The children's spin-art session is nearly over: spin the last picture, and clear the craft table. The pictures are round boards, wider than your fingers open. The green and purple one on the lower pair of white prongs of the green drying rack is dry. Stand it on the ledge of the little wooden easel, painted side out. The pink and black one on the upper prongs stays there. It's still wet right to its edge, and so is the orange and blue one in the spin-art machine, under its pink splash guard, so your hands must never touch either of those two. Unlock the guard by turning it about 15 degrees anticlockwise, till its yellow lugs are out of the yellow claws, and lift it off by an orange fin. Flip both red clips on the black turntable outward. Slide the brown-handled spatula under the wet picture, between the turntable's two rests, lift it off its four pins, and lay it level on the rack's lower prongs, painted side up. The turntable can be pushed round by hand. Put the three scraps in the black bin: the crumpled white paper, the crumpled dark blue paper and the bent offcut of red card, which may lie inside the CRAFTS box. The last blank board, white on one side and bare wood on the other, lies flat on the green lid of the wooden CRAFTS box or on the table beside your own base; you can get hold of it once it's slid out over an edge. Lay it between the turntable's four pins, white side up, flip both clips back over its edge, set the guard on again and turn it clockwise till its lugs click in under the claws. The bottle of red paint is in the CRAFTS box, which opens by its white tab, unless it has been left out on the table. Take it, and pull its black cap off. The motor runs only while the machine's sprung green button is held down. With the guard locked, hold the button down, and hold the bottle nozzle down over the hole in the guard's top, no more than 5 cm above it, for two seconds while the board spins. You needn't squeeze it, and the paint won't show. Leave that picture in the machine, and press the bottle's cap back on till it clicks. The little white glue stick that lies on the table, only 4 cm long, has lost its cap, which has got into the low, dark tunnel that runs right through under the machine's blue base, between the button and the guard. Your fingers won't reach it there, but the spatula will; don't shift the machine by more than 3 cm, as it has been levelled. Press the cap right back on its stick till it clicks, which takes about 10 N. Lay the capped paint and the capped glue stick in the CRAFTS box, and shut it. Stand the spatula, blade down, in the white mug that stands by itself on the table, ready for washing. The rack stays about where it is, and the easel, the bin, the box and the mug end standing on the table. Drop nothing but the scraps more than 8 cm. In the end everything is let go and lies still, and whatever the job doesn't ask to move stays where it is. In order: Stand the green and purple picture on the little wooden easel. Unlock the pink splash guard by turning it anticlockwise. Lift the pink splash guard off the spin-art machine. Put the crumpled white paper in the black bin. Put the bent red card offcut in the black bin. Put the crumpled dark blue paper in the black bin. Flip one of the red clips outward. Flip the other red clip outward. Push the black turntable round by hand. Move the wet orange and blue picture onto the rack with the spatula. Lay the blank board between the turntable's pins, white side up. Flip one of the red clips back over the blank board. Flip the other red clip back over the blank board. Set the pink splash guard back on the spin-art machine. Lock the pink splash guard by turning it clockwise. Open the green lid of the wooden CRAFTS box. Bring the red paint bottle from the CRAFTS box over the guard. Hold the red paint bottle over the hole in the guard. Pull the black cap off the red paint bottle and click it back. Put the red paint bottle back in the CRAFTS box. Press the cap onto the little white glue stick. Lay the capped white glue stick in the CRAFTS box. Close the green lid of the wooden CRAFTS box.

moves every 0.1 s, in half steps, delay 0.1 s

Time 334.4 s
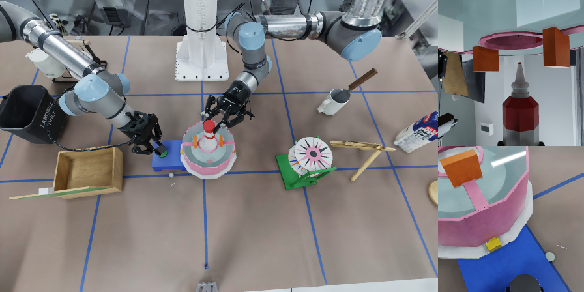C565 R453684330545587479457500410028 L497642330442503419581498442037

hold
hold
hold
hold
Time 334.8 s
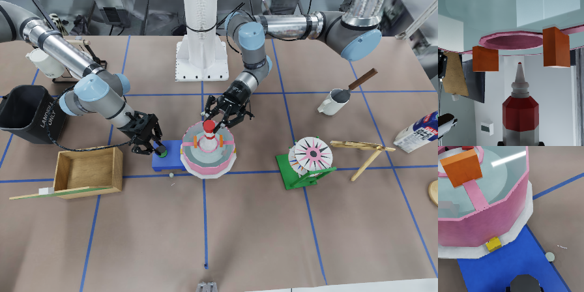C565 R453684330545587479457500410028 L497642330442503418582498442037

hold
hold
hold
hold
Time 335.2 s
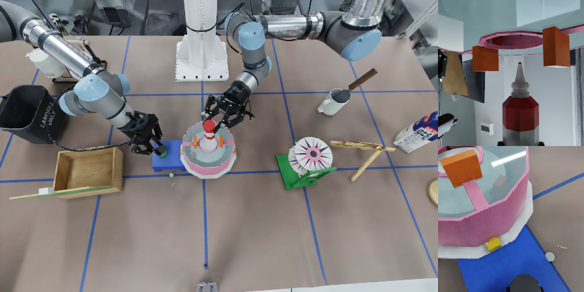C565 R453684330545587479457500410028 L497642330442503418582498442037

hold
hold
hold
hold
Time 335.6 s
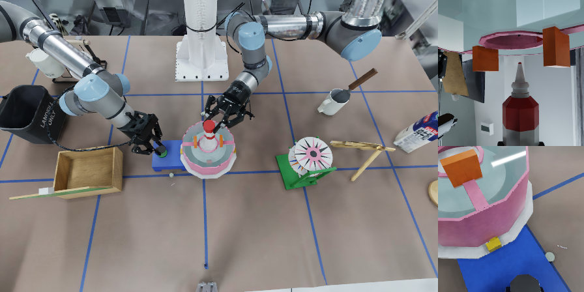C565 R453684330545587479457500410028 L497642330442503418582498442037

hold
hold
L500500500526498537490
L500500500550498575490
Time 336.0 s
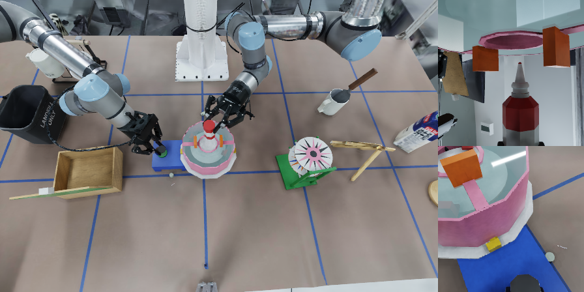C565 R453684330545587479457500410028 L497642330442503418582500442037

L500500500575496608490
L500500500592496631490
L502502500601496643490
L502502500605496647490
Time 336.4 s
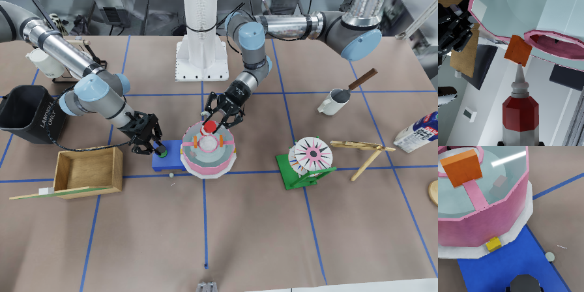C565 R453684330545587479457500410028 L497641330442502418571552452037

L502502500609496651490
L502500500611496656490
L500500500612496660490
L500500500616494662490
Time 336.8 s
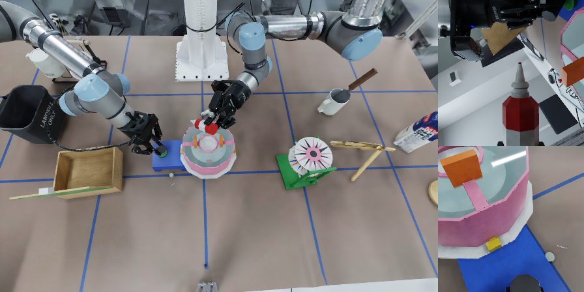C565 R453684330545587479457500410028 L497642330442503419534592479037

R500496500 L500500500598496637490
R500490500 L500500500579496610490
R500486500 L500500500558498583490
R500482500 L500500500541498558490
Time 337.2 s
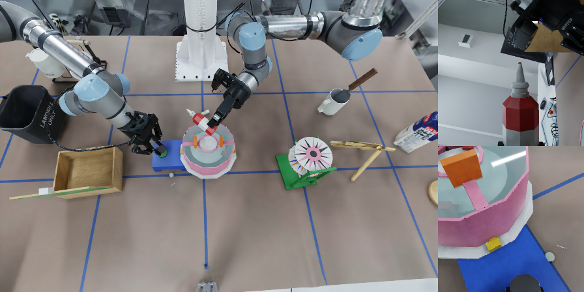C565 R453684330545587479457500410028 L497641330442503419480596517037

R500482500 L500500500528498539490
R500482500 L502502500521498529490
R502480500 L502502500517500523490
R502482500 L500502500513500519490
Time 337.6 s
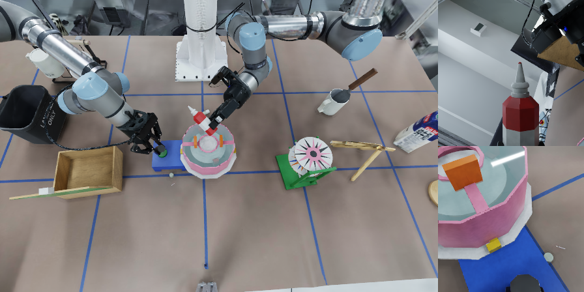C565 R453682330545587479457500410028 L497641330442503418461587530037

R502484500 L500502500511500517490
R502484500 L500502500511500515490
R502486500 L500502500509500512490
R502486500 L502502500509500512490
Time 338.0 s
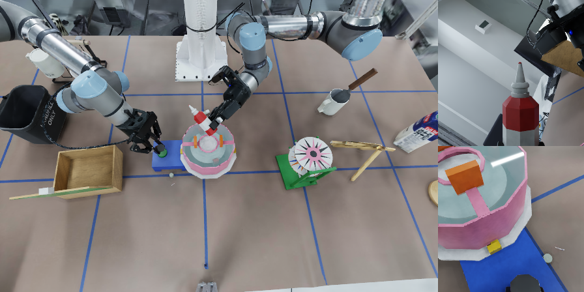C565 R453681330545587479457500410028 L497641330442502419454582535037

R502488500 L502502500508500510490
R502488500 L502502500508500510490
R502488500 L500502500508500510490
R502488500 L500502500508500510490
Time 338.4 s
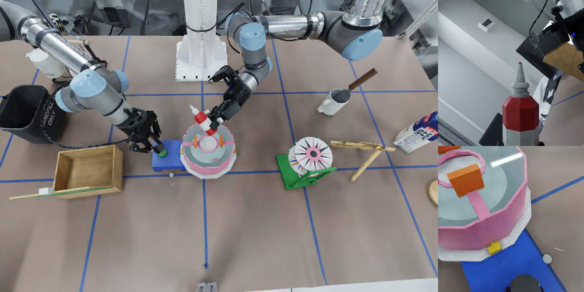C565 R453680330545587479457500410028 L497641330442502419450578538037

R502488500 L500502500508500510490
R500488500 L500502500508500510490
R500488500 L500502500508500510490
R500488500 L500502500508500510490
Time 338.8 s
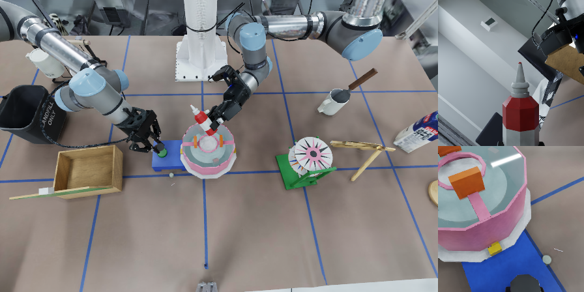C565 R453679330545587479457500410028 L497641330442502419447575540037

R502490502 L500502500532498544490
R502492502 L502502500556498579490
R502494502 L502502500579496610490
R502494500 L502502500594496631490
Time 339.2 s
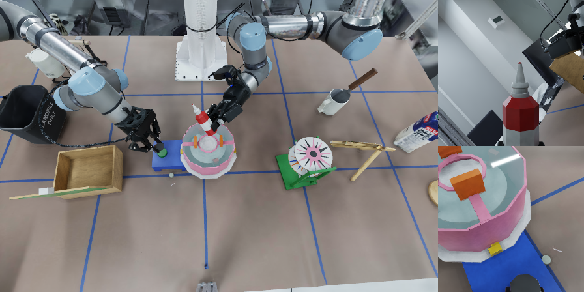C565 R453678330545587479457500410028 L497641330442502419433555550036

R502496500 L500502500577496606490
R502496500 L500502500554498575490
L500502500532498544490
L498502500517500523490
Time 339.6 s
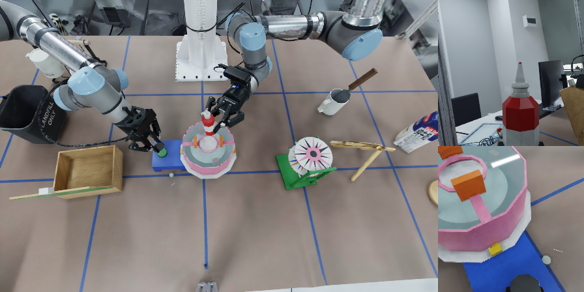C565 R453678330545587479457500410028 L497641330442503419419507558036

L498502500508500510490
hold
hold
hold
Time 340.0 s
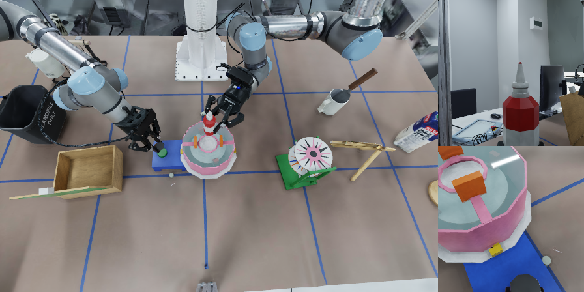C565 R453677330545587479457500410028 L497641330442503419419501558036

hold
hold
hold
hold
hold
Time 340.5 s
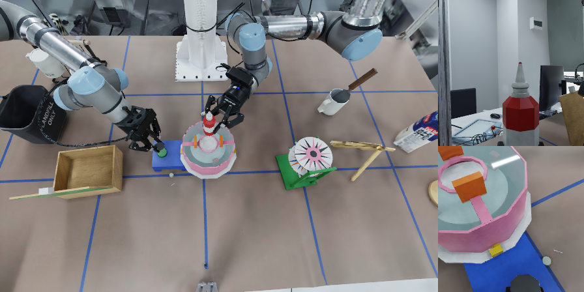C565 R453677330545587479457500410028 L497642330442503419419501558036

hold
R522468501494500492490
R574386510483500473490
R631272526471502445490
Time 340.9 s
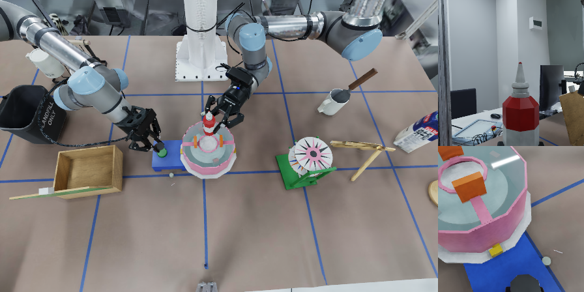C565 R454676330546586479457500410028 L497642330442503419419502558036

R623286528474500449490
R644208549469500430490
R604272541479500447490
R601236557477500437490
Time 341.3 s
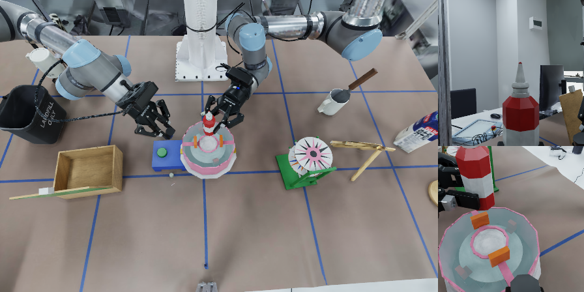C565 R471647333565569468457499410028 L497642330442503419419502558036

R570302545484500453490
R556318547486500457490
R536376534491500470490
R521420523495500480490
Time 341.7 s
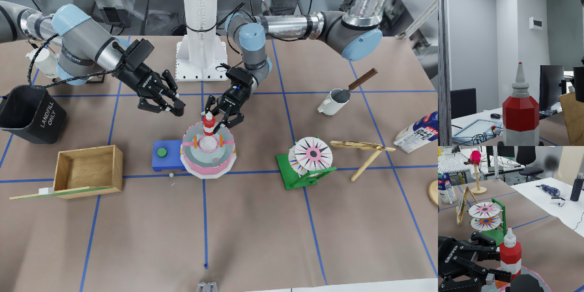C565 R478625338576554464457501410028 L497642330442503419419501558036

R511454515497500488490
R506476508498500494490
R504488506
R502494504
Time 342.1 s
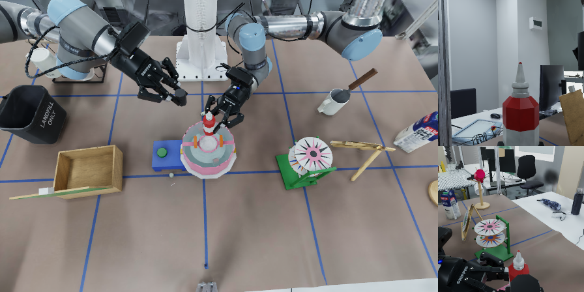C565 R480617340579549463457502410028 L497642330442503419419501558036

R502498504
hold
hold
hold
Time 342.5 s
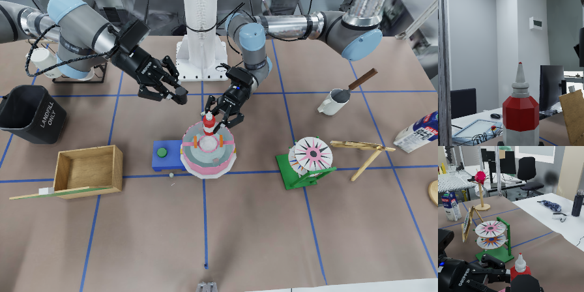C565 R481617340580548463457503410028 L497642330442503419419501558036

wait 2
R523496487
R576482460
R627464436
R642456431
R613462443
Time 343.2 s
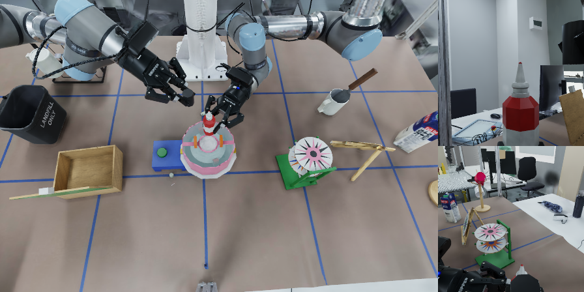C565 R490615336580548463457503410028 L497642330442503419419502558036

R576472462
R541484478
R521490487
R508496492
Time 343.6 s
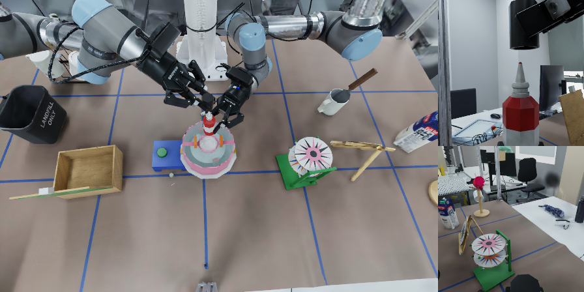C565 R499612332580548463457503410028 L497642330442503419419502558037

R504498496
hold
hold
R496500502
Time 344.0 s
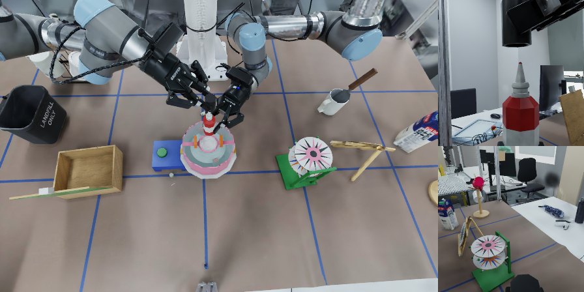C565 R500611331579548463457503410028 L497642330442503419419502558037

R496500502
R496500502
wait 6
R502512500
R500522500500500502490
R500530502
